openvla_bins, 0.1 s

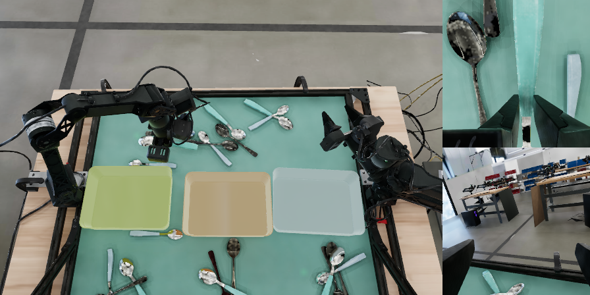R 320 -97 938, -43 -82 38, 88 -28 39, 80. L -168 -18 1056, 3 41 91, -14 91 -40, 11. Camera 1016, -2 -42 -91

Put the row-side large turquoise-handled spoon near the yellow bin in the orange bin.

128 128 128 128 128 128 255 140 132 122 128 127 127 0
